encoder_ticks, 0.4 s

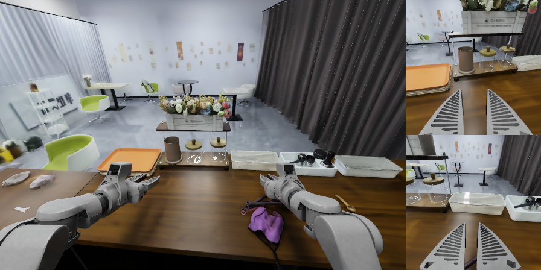R joints -64 -1 2 -141 0 -64 1, 598 -240 115, 89 0 -46, 0 -100 0, 26. L joints 67 13 -16 -149 -11 68 -21, 558 240 160, 87 -23 -44, -26 -97 0, 52. Base. Camera 55 22 609, 89 1 -46, 0 -100 -2
1321,2040,2067,442,2053,1315,2065,26,2814,2198,1862,358,1924,2817,1805,52,0,0,2048

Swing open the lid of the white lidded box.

1321,2040,2067,442,2052,1315,2065,27,2814,2198,1862,358,1924,2817,1805,52,18,-7,2048
